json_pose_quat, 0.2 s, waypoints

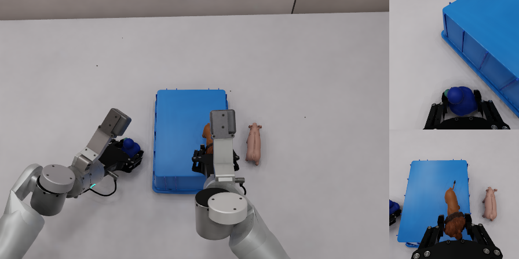R 516 -41 144, 76 3 -65, 3 -100 -1, 33. L 577 140 19, 60 -44 -67, -60 -80 0, 42. Camera 106 7 1078, 44 -1 -90, -3 -100 0
{"right": {"position": [0.516, -0.041, 0.144], "rotation": [0.011, -0.907, -0.009, -0.420], "gripper": 0.033}, "left": {"position": [0.577, 0.140, 0.019], "rotation": [0.127, 0.867, -0.288, 0.387], "gripper": 0.042}}

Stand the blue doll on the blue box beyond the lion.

{"right": {"position": [0.516, -0.043, 0.143], "rotation": [0.006, -0.907, -0.012, -0.422], "gripper": 0.015}, "left": {"position": [0.577, 0.141, 0.020], "rotation": [0.126, 0.866, -0.290, 0.388], "gripper": 0.024}}
